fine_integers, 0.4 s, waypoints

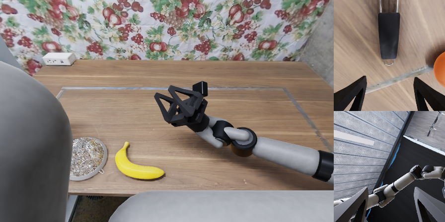R 371 66 227, 14 72 68, 43 58 -70, 59. L 405 468 89, 8 13 -99, -84 54 1, 59. Base. Camera 64 60 486, 69 1 -72, 0 -100 -1
37064,6553,22715,-8304,-513,-4778,5872,40534,46840,8862,-14391,26442,1190,5908,0,0,0

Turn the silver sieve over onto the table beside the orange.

37149,6572,22744,-8235,-557,-4795,6050,40534,46840,12662,-14336,26428,950,5966,-1,0,-13
